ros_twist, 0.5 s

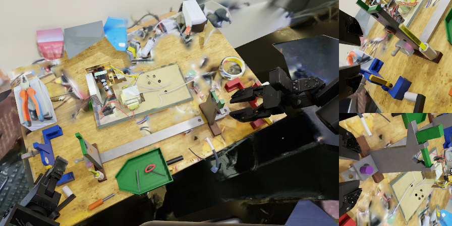R 458 -259 74, 26 72 -64, 94 -34 0, 36. L 352 302 164, 75 3 -66, -41 81 -43, 35. Camera 157 24 823, 40 -9 -91, -21 -98 0

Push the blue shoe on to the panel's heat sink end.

right_twist: {linear: {x: 0.000, y: 0.000, z: 0.001}, angular: {x: 0.00, y: 0.00, z: 0.00}}
right_gripper: {position: 0.036}
left_twist: {linear: {x: 0.040, y: 0.077, z: 0.001}, angular: {x: -0.51, y: 0.38, z: 0.31}}
left_gripper: {position: 0.037}
